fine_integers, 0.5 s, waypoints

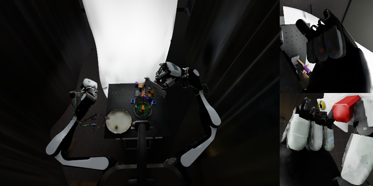R 378 -91 452, -75 60 -26, -18 -57 -80, 26, tips 39 97 69, 43 48 76, 23 76 1, 39 72 -12, 53 71 -25. L 473 365 217, 0 0 -100, 100 0 0, 27, tips 33 -100 76, 36 -51 82, 15 -76 10, 30 -76 -4, 44 -76 -15. Camera -127 35 1157, 54 -3 -84, -4 -100 1
37792,-9083,45219,-19448,-3003,10138,2564,3933,9688,6863,4330,4765,7643,2314,7580,60,3868,7215,-1185,5326,7111,-2494,47262,36507,21711,22157,22224,-1,2676,3287,-9990,7614,3614,-5053,8219,1474,-7645,980,3047,-7625,-382,4390,-7638,-1476

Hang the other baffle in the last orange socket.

39359,-6032,39977,-23899,-1752,6756,0,3989,9689,6817,4331,4751,7648,2308,7578,53,3873,7216,-1179,5326,7111,-2495,47253,36078,21759,22317,22072,66,3331,3289,-9971,7610,3613,-5118,8195,1482,-7647,990,3054,-7627,-374,4393,-7639,-1472
